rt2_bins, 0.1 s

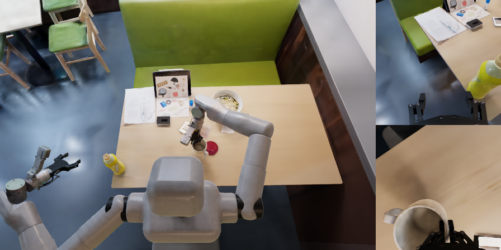R 383 -56 108, -33 13 -94, 50 86 -6, 7. L 252 546 240, 71 -37 -59, -46 -89 1, 70. Camera -88 -23 1238, 46 0 -89, -1 -100 0

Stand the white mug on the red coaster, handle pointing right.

0 126 121 127 129 129 152 255 128 128 128 128 128 128 0
